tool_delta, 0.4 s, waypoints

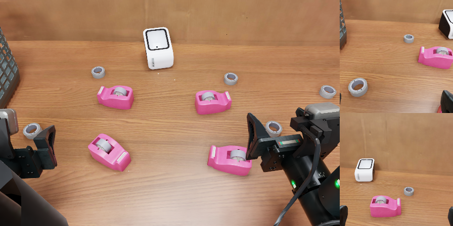R 191 347 271, -16 2 99, 99 2 16, 90. L -282 399 270, -3 29 96, 100 -3 4, 91. Camera 545, 0 78 63, 100 0 0

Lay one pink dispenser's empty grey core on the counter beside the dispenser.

R513413519545502499483 L502538511489448524482
